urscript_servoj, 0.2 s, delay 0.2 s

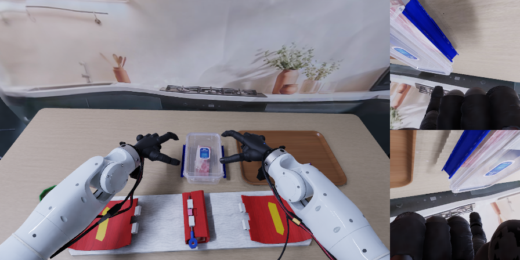R joints -80 -57 66 -87 -40 -6 4, 534 -129 118, 10 84 -53, -99 11 -1, 90, tips -43 -97 208, -34 -212 200, -10 -146 111, 0 -145 100, 18 -139 91. L joints 70 -60 -54 -85 39 3 -11, 532 76 107, 4 -84 -53, 100 8 -4, 90, tips -25 89 211, -14 202 208, -2 137 116, 12 137 103, 26 136 94. Camera 84 -9 698, 69 0 -72, -1 -100 0
servoj([-1.3904, -0.9954, 1.1512, -1.5112, -0.6925, -0.0966, 0.0672]) # right
rq_move(10) # right
set_thumb([-0.043, -0.097, 0.208]) # right
set_index([-0.034, -0.212, 0.200]) # right
set_middle([-0.010, -0.146, 0.111]) # right
set_ring([0.000, -0.145, 0.100]) # right
set_little([0.018, -0.139, 0.091]) # right
servoj([1.2195, -1.0441, -0.9408, -1.4913, 0.6852, 0.0531, -0.1929]) # left
rq_move(20) # left
set_thumb([-0.025, 0.089, 0.211]) # left
set_index([-0.014, 0.202, 0.208]) # left
set_middle([-0.002, 0.137, 0.116]) # left
set_ring([0.012, 0.137, 0.103]) # left
set_little([0.026, 0.136, 0.094]) # left

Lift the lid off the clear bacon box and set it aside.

servoj([-1.2796, -0.9484, 1.0694, -1.5078, -0.8417, -0.0570, 0.1911]) # right
rq_move(14) # right
servoj([1.0754, -1.0400, -0.8163, -1.4896, 0.8817, 0.1174, -0.3431]) # left
rq_move(22) # left
